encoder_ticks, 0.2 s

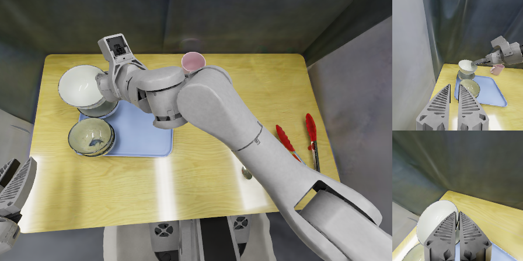R joints -38 13 -41 -79 49 -55 -31, 583 302 137, 54 55 -64, 53 -81 -26, 9. L joints 131 3 -54 -156 -40 43 -20, 331 425 200, 86 1 -51, 4 -100 3, 25. Camera 262 101 619, 29 -10 -95, -7 -99 8
1615,2197,1579,1149,2603,1424,1696,9,3544,2081,1430,275,1591,2540,1825,25

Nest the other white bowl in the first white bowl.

1610,2187,1565,1170,2591,1452,1718,0,3544,2081,1430,275,1591,2540,1825,26
